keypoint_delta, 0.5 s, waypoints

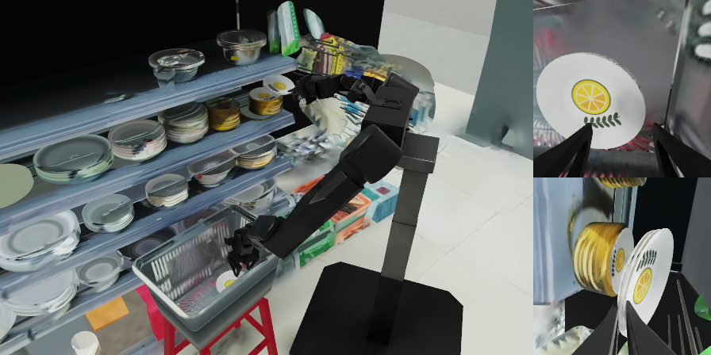R 96 726 1661, -75 36 56, -29 -93 21, 7. L -91 1252 1204, -9 99 -8, 74 12 66, 58. Camera 844, 0 56 83, 100 0 0

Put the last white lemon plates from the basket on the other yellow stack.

R482511510505494509509508506 L497525501504500502498498496
